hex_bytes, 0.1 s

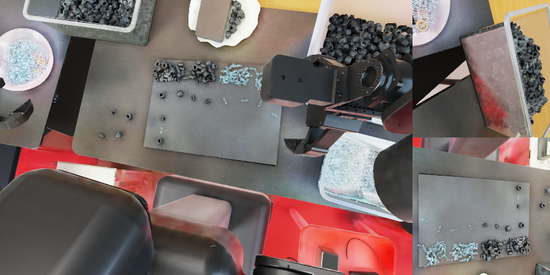R 50 560 98, -42 91 4, 11 0 99, 94. L -580 724 203, 46 57 68, 83 1 -56, 94. Camera 850, -16 98 10, 99 16 0

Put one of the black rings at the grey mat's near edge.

800800800800800800000800800800800800800000
